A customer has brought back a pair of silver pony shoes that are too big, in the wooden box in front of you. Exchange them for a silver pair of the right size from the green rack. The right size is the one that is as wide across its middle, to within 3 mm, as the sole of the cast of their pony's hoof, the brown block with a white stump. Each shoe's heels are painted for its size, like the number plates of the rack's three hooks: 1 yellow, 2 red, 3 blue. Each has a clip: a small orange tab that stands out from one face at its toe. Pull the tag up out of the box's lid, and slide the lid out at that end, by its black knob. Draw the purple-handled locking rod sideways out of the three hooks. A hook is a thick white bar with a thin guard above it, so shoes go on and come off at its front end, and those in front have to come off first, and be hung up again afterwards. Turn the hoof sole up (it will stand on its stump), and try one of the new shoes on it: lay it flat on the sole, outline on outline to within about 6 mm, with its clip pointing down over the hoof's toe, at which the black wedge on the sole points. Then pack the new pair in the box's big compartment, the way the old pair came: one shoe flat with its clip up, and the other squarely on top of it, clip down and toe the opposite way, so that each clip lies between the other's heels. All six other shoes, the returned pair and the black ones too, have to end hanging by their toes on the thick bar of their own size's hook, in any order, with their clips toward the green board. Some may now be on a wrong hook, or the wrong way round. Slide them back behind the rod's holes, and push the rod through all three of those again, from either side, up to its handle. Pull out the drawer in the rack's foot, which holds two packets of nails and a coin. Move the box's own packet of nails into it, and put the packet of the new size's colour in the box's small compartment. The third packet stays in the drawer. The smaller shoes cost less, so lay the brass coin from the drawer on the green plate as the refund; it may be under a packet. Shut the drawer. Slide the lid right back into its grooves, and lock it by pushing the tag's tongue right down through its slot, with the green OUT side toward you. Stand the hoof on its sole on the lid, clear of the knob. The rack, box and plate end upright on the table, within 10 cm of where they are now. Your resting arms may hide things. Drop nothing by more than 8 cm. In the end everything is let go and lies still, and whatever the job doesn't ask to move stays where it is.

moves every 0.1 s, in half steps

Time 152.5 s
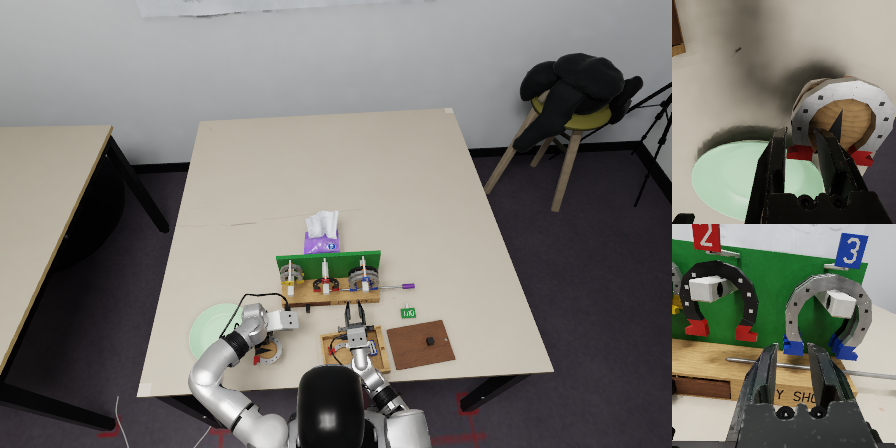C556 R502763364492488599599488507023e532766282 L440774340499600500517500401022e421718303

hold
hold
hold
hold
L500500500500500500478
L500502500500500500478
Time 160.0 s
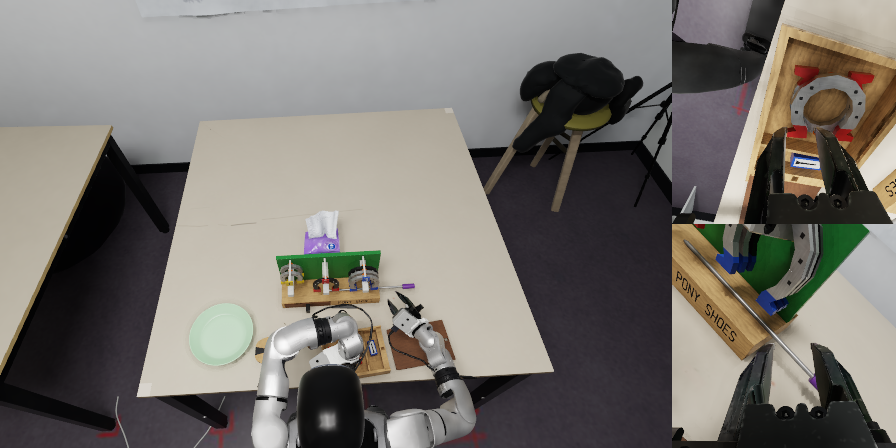C556 R532768370455524586563440550030e561749288 L496774323500600502457498590023e462718319

R550530521490504423500 L452502435
R552530520489504425500 L469504447496502501500
R552530522489504422500 L487504471
R555532525489506422500 L493502487
R552528520490506426500
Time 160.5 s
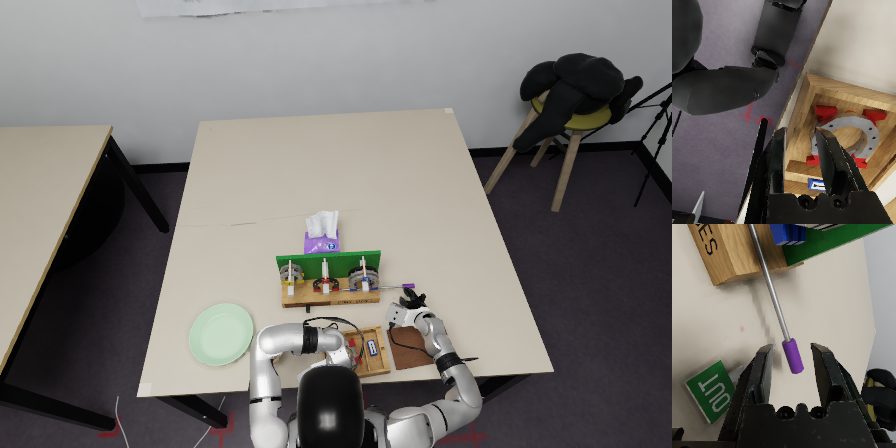C556 R541773375476550583522419555030e563741294 L491774314500600500459500591023e454716320

R553524515490508432500
R545514510494508448500
R532506505497504462500
R523502503499504479500
R515496505500502489500
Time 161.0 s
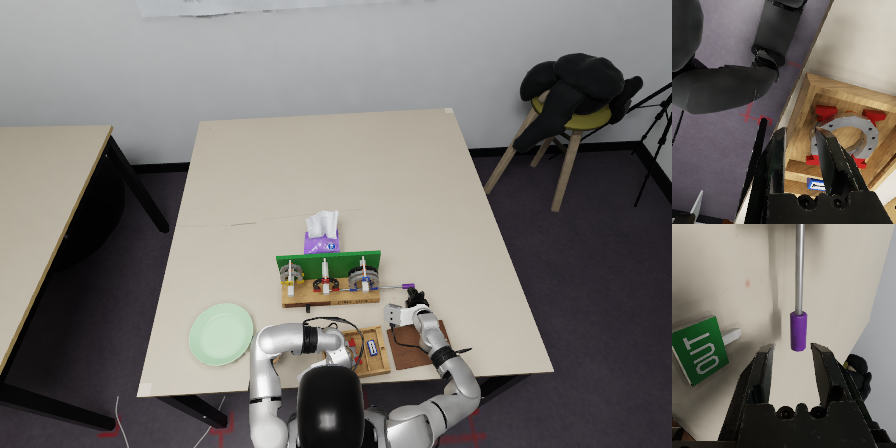C556 R546777376494558581499419558030e562739298 L491774314500600500458500591023e454716320

R511494506
R508494506
R510492504
R510492504
R508492506
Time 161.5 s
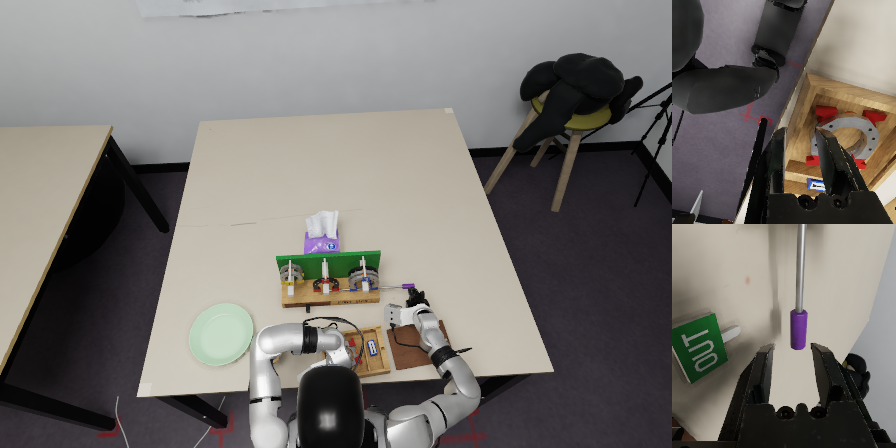C556 R547776376495559581498419559030e562739298 L491774314500600500458500591023e454716320

R507494504
R506496503
hold
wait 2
R500510517
R501520535500496500500
